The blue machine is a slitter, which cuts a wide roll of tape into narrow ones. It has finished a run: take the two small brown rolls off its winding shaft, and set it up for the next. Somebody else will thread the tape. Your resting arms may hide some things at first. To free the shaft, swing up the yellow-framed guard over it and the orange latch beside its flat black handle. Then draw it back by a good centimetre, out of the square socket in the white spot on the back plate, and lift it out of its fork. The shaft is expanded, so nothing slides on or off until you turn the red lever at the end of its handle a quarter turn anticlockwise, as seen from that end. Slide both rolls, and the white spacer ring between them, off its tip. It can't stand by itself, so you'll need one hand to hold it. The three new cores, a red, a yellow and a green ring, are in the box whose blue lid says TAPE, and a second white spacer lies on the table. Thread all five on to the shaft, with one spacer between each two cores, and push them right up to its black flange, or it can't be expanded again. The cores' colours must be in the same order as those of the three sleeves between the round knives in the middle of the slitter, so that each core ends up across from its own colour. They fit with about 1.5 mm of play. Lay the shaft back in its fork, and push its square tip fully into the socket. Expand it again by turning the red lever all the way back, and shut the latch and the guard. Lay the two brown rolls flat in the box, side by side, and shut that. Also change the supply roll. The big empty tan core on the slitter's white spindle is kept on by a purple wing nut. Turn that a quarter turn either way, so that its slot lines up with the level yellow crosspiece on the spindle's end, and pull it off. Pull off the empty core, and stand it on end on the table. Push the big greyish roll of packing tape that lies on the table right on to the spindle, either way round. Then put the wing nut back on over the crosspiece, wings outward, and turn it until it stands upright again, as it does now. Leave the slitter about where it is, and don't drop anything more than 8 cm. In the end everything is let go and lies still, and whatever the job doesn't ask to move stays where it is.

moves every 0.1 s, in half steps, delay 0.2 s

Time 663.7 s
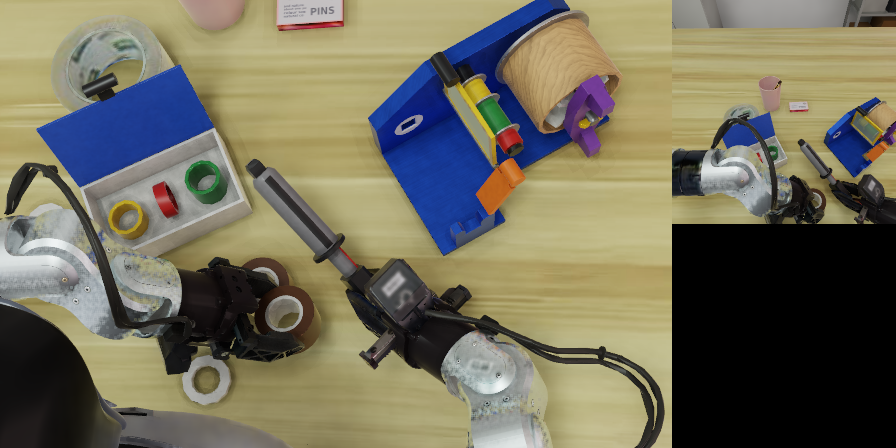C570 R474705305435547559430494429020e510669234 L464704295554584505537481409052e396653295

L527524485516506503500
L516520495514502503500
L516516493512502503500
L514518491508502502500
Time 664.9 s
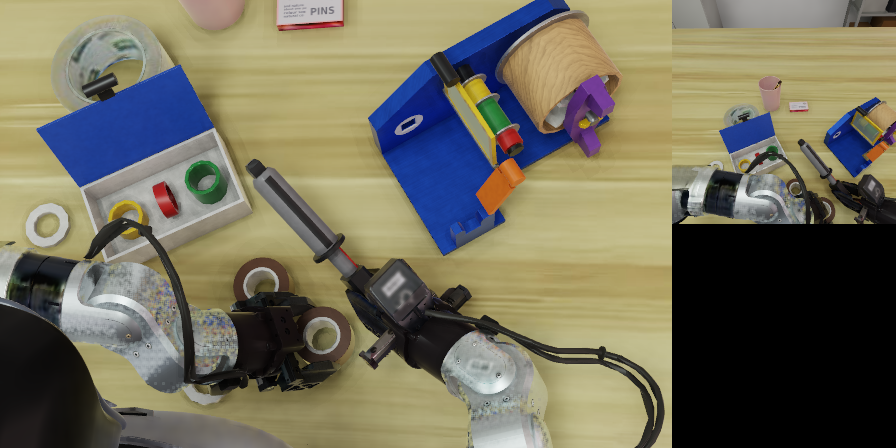C570 R474705305435547559430494429020e510669234 L469714294549585517534499406052e405661295

L506508492e504496504
L506502492e504494506
L505500490
L503502488
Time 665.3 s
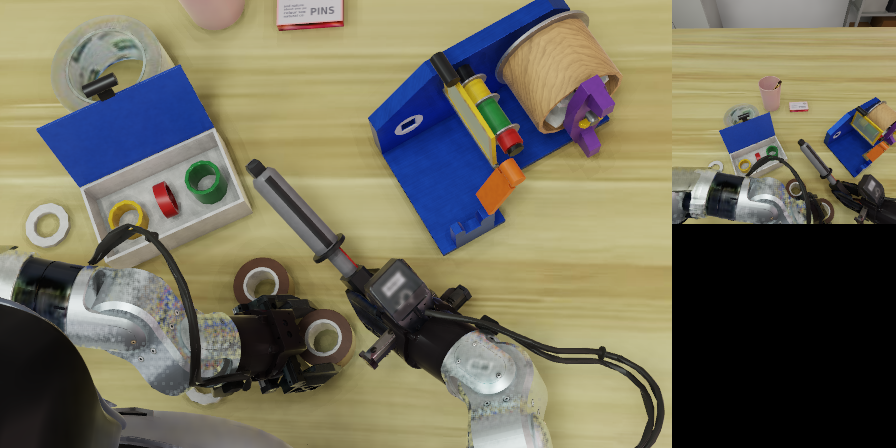C570 R474705305435547559430494429020e510669234 L469716294549585518534500406052e405661294

L505500490
L504500492
L502500494
L502500496
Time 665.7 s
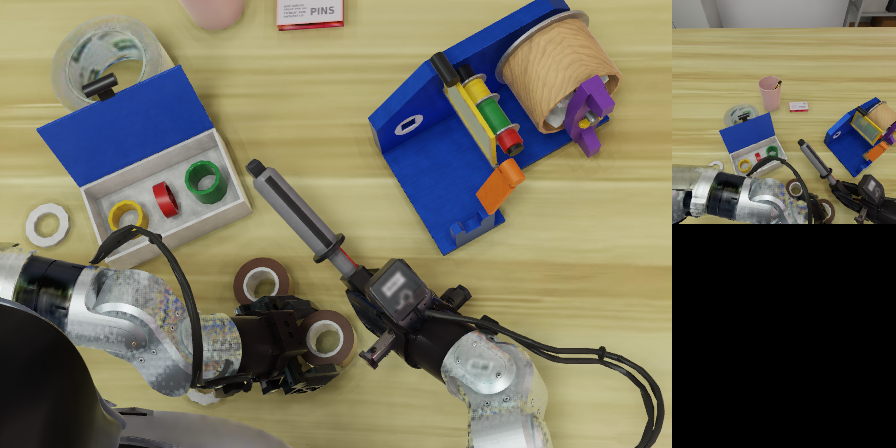C570 R474705305435547559430494429020e510669234 L469716294550585517534499406052e405661295

hold
hold
hold
L500500500500500500514
L500500500500500500513
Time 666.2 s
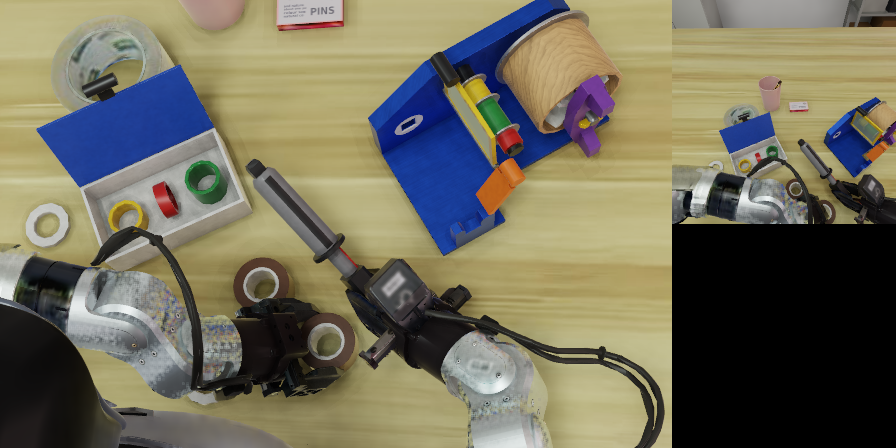C570 R474705305435547559430494429020e510669234 L470716293550585517534499406052e405661295

L500500500500500500508
hold
hold
hold
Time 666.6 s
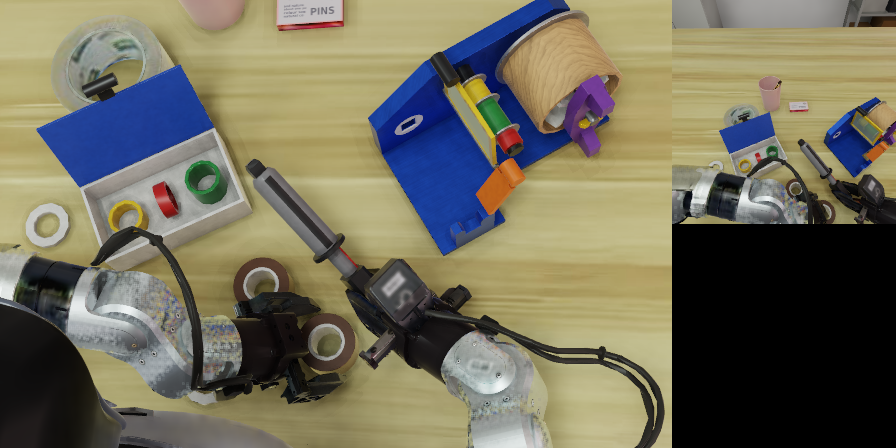C570 R474705305435547559430494429020e510669234 L470716293550585517534499406063e405660295

L498488498
L496478498
L494462498
L492452502
L494464502
L498482502
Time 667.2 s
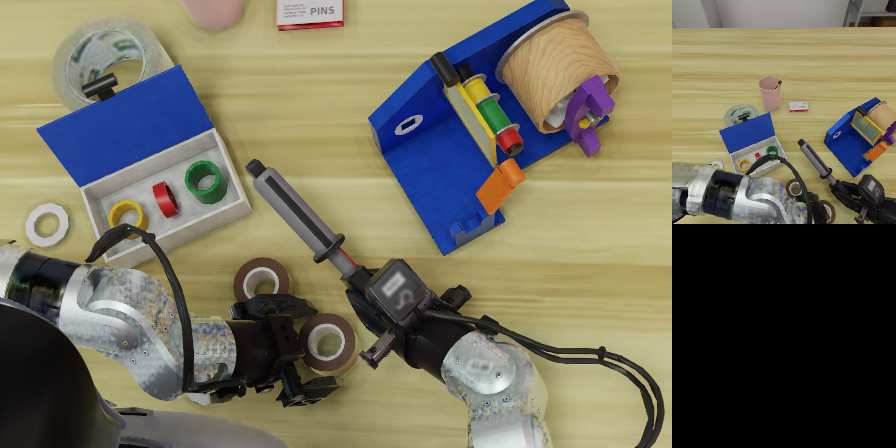C570 R474705305435547559430494429020e510669234 L469711292551585516533498406063e405659295

L498494504
L498496506
L498496506
L498498508
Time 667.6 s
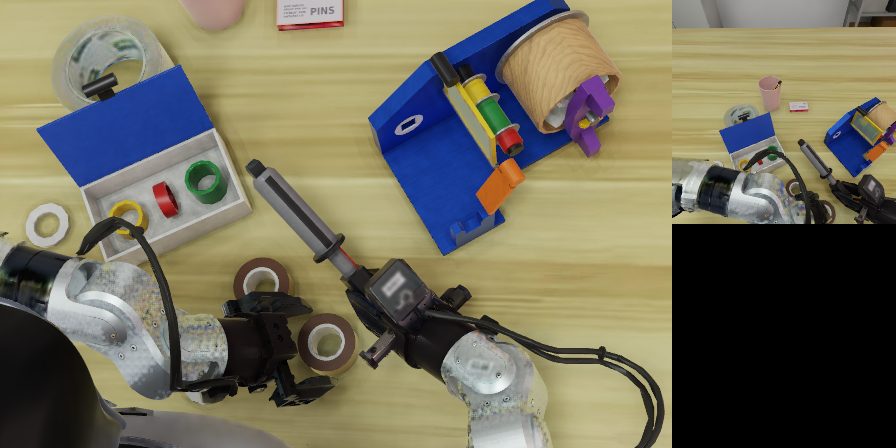C570 R474705305435547559430494429020e510669234 L469709291551585515533497405063e404658296

L500498506
L500500504
hold
hold
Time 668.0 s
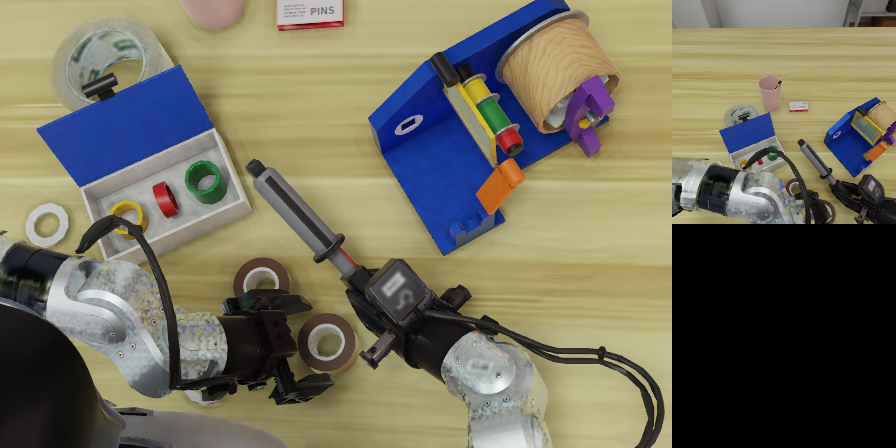C570 R474705305435547559430494429020e510669234 L469709292551585516533498406063e404657296

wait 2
L489494513500500504495
L479490525499500510495
L464488542495500520490
L455488550491500526490
L458492544491498522490
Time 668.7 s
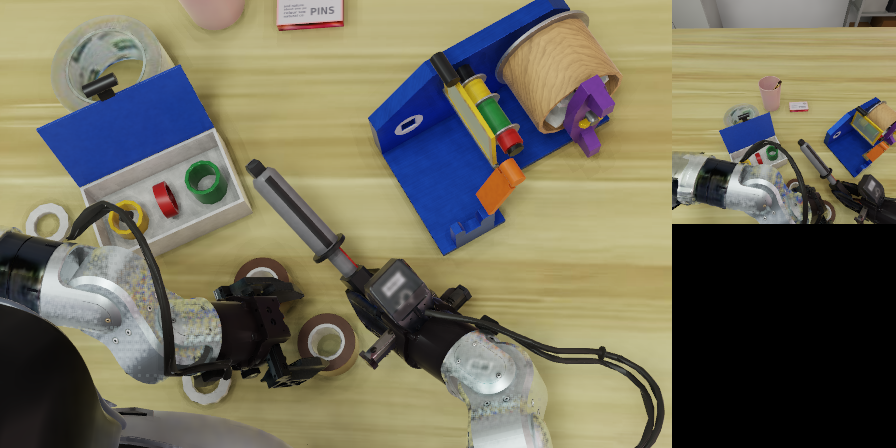C570 R474705305435547559430494429020e510669234 L466707296547587517533500406058e404655298

L454494542491496524491
L450496549491496528494
L450494549493496526500
L446498549493494528500
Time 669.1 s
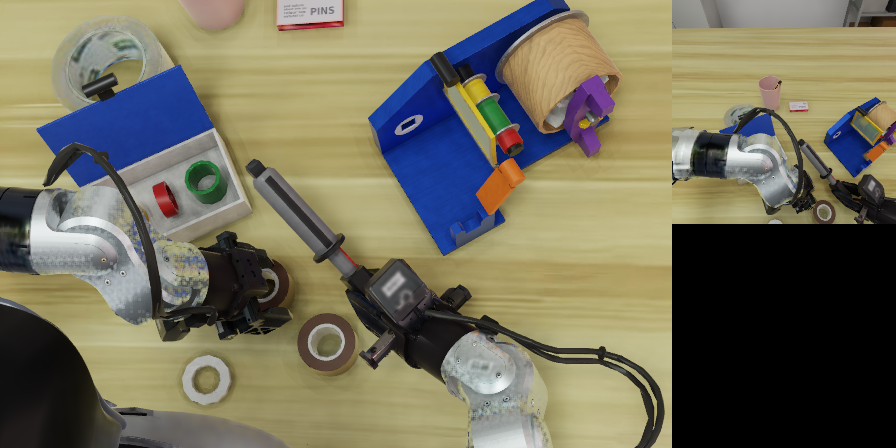C570 R474705305435547559430494429020e510669234 L458706304533593514533502406045e403647301

L441498551494492532500
L448500545496494530500
L444502543496492532500
L438504549496492534500
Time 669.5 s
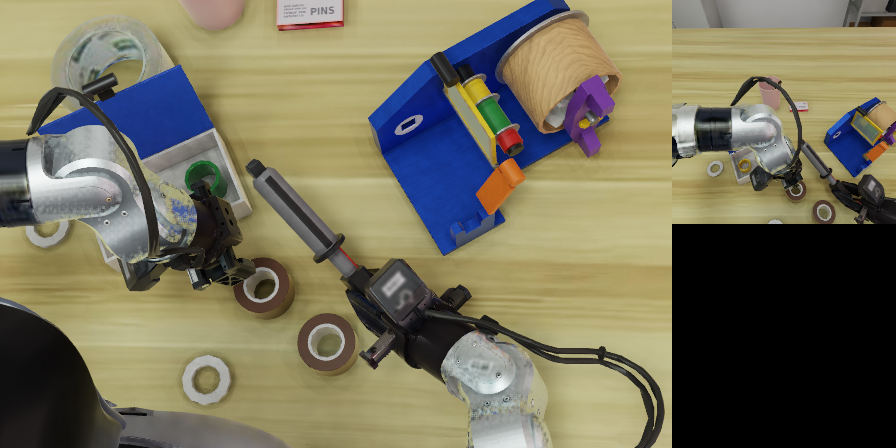C570 R474705305435547559430494429020e510669234 L448704314514598511536506407044e406640304

L448502547499492528500
L450504543501492528500
L452506537503492526500
L454506538505492526500
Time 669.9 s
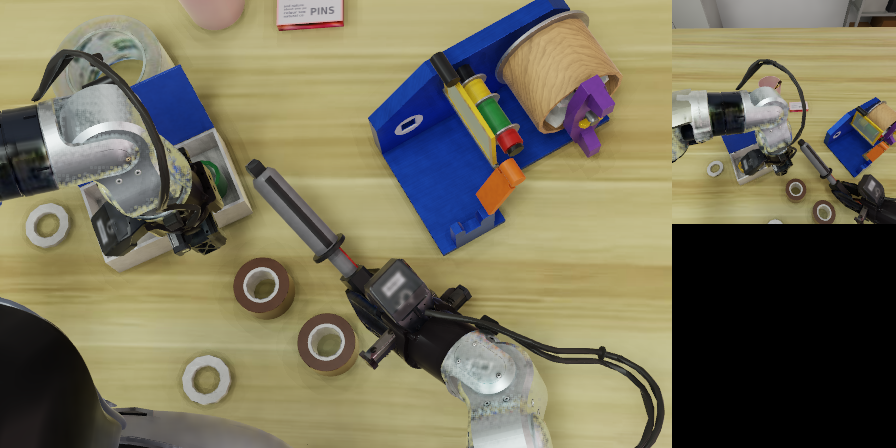C570 R474705305435547559430494429020e510669234 L441705320500600508538508408044e410637305

L460504532505492522500
L467504530505494518500e522486503
L469504526505494516500e518486501
L475506523505496512500
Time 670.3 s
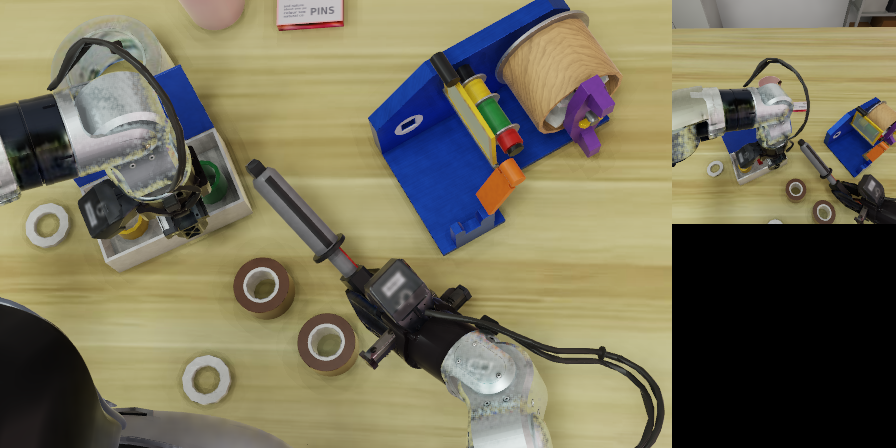C570 R474705305435547559430494429020e510669234 L435706324487599508540513409044e413636305

L477508517505496510500
L479504521507496512500
L479504523507496512500
L477504521505496512500
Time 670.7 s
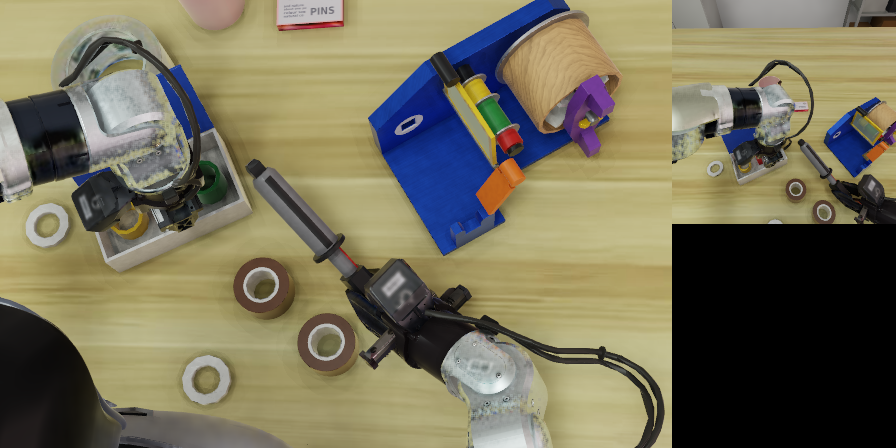C570 R474705305435547559430494429020e510669234 L432707326482598508541515410044e416635305

L479502517505498510500
L485500513504498506500
L489498511504500504500
L488498509
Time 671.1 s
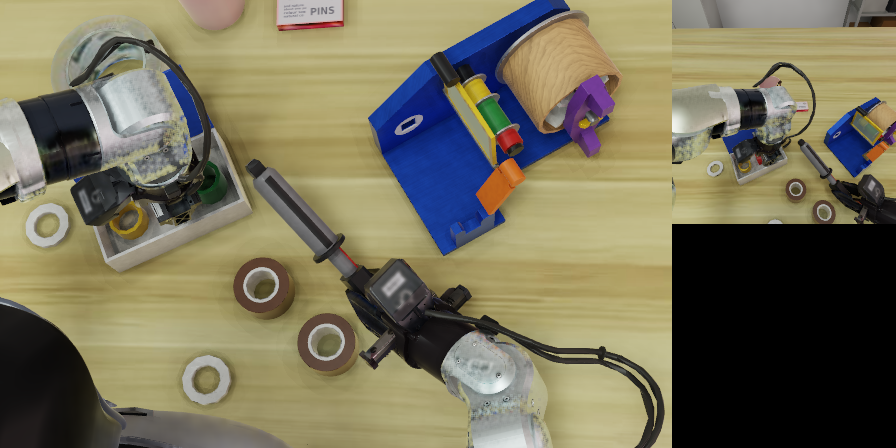C570 R474705305435547559430494429020e510669234 L430708327478597509541518411044e417636305

L488498509
L489498511
L492498508
L494498506
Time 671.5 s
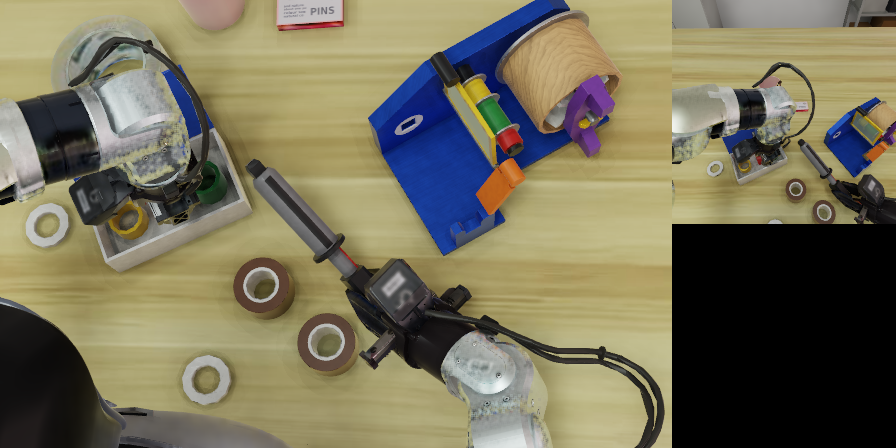C570 R474705305435547559430494429020e510669234 L430708328477597510541518411044e417636305

L498498504
L498500502
hold
hold
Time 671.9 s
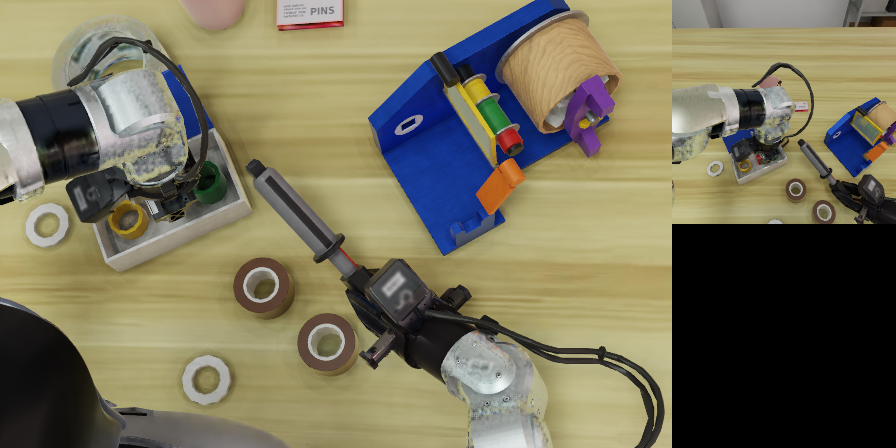C570 R474705305435547559430494429020e510669234 L429708328476597511541520411044e417636305

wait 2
L498508500500502502500
L494518502500504502500
L492524504
L494524502500504500500
L496520502
L498514500
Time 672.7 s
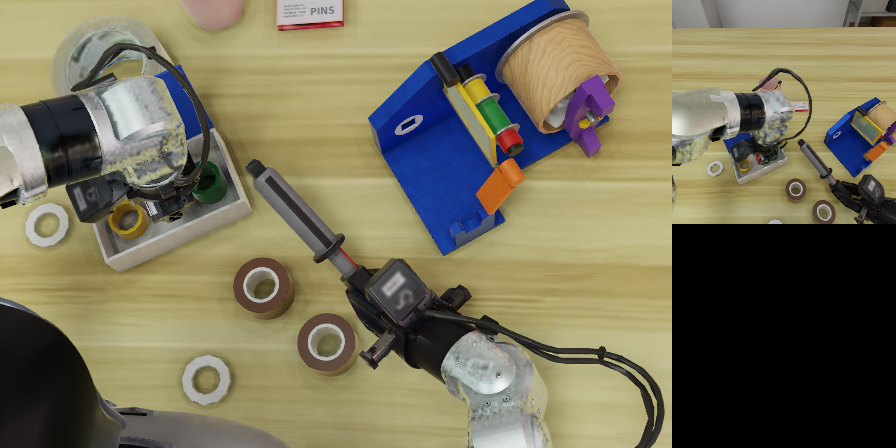C570 R474705305435547559430494429020e510669234 L428711329476596512539521410044e417637305

L496514500
L496516500
L496520500e510502499
L498516500e512500499
